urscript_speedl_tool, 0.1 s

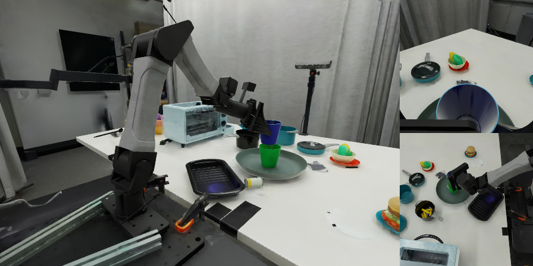R 227 182 679, 95 31 -3, -3 -2 -100, 65. Camera 327, -1 26 97, 100 3 0

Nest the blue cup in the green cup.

speedl(in_tool([-0.069, -0.005, 0.027, 0.01, 0.04, 0.00]), a=5)
rq_move(48)
